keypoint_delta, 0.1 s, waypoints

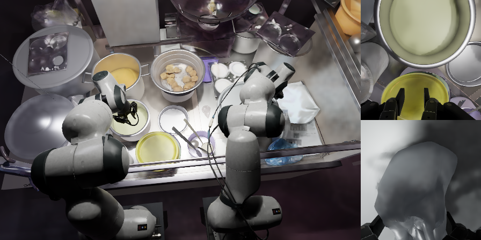R 406 1145 543, -31 93 -22, 59 0 -81, 89. L -280 1037 440, 15 98 -14, 69 0 73, 34. Camera 1347, -1 92 39, 100 1 0

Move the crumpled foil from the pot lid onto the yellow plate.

R500500501499500499499500499 L412451482478504514484504521
